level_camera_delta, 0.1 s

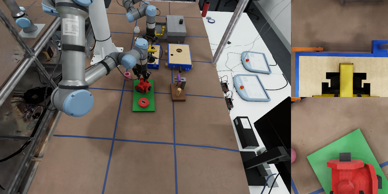R -18 857 769, 1 100 0, 89 -1 -45, 42. L 50 882 1220, 0 100 0, 99 0 -11, 31. Camera 986, 1 82 58, 100 -1 0

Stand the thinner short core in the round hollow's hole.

R500500500500500500499 L500475499500500500499
